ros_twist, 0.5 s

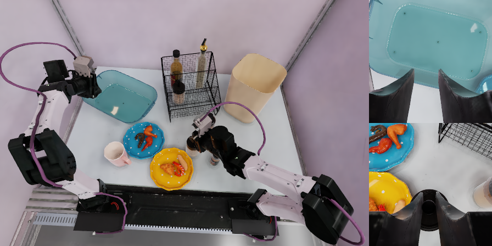R 255 -44 141, 65 65 -39, 71 -70 0, 16. L 431 386 206, 78 -20 -59, -24 -97 1, 31. Camera -114 -8 864, 51 0 -86, 4 -100 2

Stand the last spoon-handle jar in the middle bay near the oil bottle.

right_twist: {linear: {x: 0.018, y: -0.008, z: 0.078}, angular: {x: -0.03, y: 0.03, z: -0.02}}
right_gripper: {position: 0.000}
left_twist: {linear: {x: 0.000, y: 0.000, z: 0.000}, angular: {x: 0.00, y: 0.00, z: 0.00}}
left_gripper: {position: 0.029}
